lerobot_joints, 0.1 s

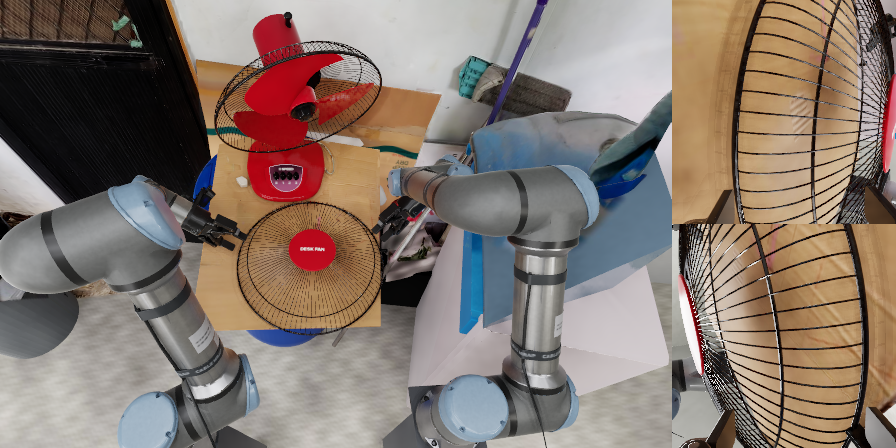R joints -86 -131 -92 -92 140 -49, 510 -200 40, -50 74 -45, 21 -41 -89, 88. L joints -65 -115 -108 -89 53 55, 487 209 73, -23 -77 -59, -15 -57 81, 87. Camera -107 -34 1046, 55 -3 -83, -5 -100 0
{"right_j1.pos": -85.8, "right_j2.pos": -131.3, "right_j3.pos": -92.0, "right_j4.pos": -91.5, "right_j5.pos": 140.4, "right_j6.pos": -49.1, "right_grip.pos": 100, "left_j1.pos": -65.3, "left_j2.pos": -115.2, "left_j3.pos": -107.8, "left_j4.pos": -89.1, "left_j5.pos": 53.0, "left_j6.pos": 54.8, "left_grip.pos": 100}

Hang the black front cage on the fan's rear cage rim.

{"right_j1.pos": -85.2, "right_j2.pos": -132.4, "right_j3.pos": -93.0, "right_j4.pos": -88.9, "right_j5.pos": 140.8, "right_j6.pos": -48.3, "right_grip.pos": 100, "left_j1.pos": -65.7, "left_j2.pos": -116.5, "left_j3.pos": -109.0, "left_j4.pos": -86.4, "left_j5.pos": 52.6, "left_j6.pos": 54.5, "left_grip.pos": 100}
